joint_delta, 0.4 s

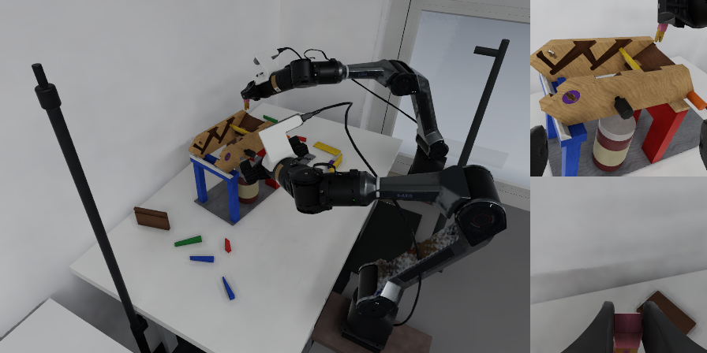R joints 38 118 -115 -50 55 67, 515 -68 270, 84 -15 -52, -20 -98 -4, 15. L joints 15 61 -43 -82 53 81, 309 201 294, 75 -59 -29, -55 -81 21, 88. Camera -27 787 775, 38 -68 -63, -87 -49 0

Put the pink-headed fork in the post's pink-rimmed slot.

R512500516478497507485 L500500500500500500499
